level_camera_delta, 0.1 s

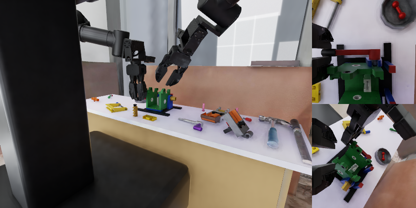R 33 80 720, -43 77 48, 90 37 23, 33. L -88 166 775, 3 100 0, 82 -3 -57, 17. Camera 231, 0 25 97, 100 0 0

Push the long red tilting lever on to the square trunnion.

R500500500500500500495 L503499498500500500515
